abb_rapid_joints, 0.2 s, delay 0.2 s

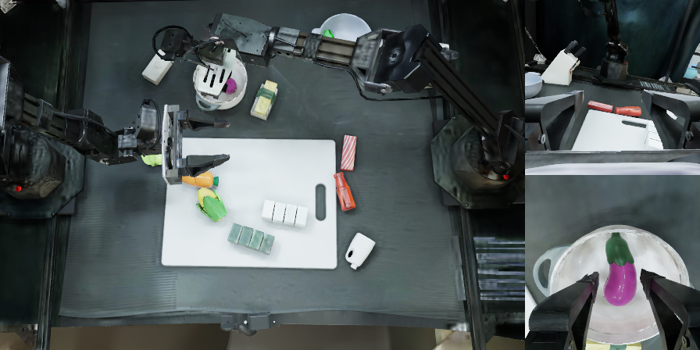R joints -20 47 -36 1 70 -5, 190 80 38, 4 14 -99, 97 -26 0, 40. L joints 1 10 65 -1 -79 -9, 13 60 162, 3 -100 7, -99 -2 17, 60. Camera -281 -12 1048, 25 0 -97, -2 -100 -1
T_ROB_R: MoveAbsJ [-20.2,46.6,-36.1,1.0,70.4,-4.6], vmax, fine, tool0;
T_ROB_R: g_MoveTo 39.5;
T_ROB_L: MoveAbsJ [1.0,9.8,64.8,-1.0,-79.1,-9.2], vmax, fine, tool0;
T_ROB_L: g_MoveTo 60.3;

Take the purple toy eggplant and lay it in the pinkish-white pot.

T_ROB_R: MoveAbsJ [-20.2,45.6,-37.9,1.0,73.2,-4.6], vmax, fine, tool0;
T_ROB_R: g_MoveTo 39.8;
T_ROB_L: g_MoveTo 61.0;
